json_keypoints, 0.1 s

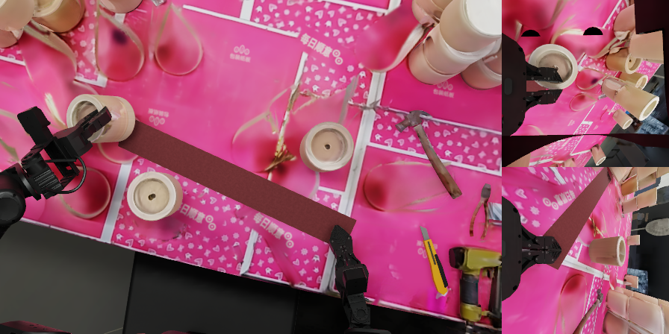R 285 -319 21, 74 26 -62, 34 -94 1, 0. L 482 324 155, 60 -16 -78, 32 -85 42, 19. Camera 364 -69 1352, 4 1 -100, 17 -99 0
{"right": {"points": [196.3, -350.1, 95.6, 281.5, -309.5, 20.8, 288.3, -328.3, 21.1]}, "left": {"points": [409.3, 343.1, 249.1, 488.0, 308.0, 163.4, 475.6, 340.8, 147.3]}}

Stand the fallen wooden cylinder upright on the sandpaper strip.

{"right": {"points": [193.4, -350.3, 91.0, 277.6, -310.0, 14.9, 284.3, -328.9, 15.0]}, "left": {"points": [423.0, 313.1, 249.9, 495.1, 295.4, 155.1, 488.7, 313.4, 149.0]}}
